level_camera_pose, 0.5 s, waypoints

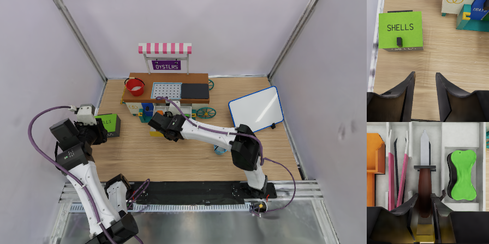R -62 732 414, 1 65 76, 100 1 -2, 19. L -364 624 325, -6 56 83, 100 1 7, 30. Camera 863, -2 86 51, 100 2 0
R484683353501565576600501498019 L409656331494556583600501507030

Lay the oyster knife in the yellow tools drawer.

R485685353502566576600500498007
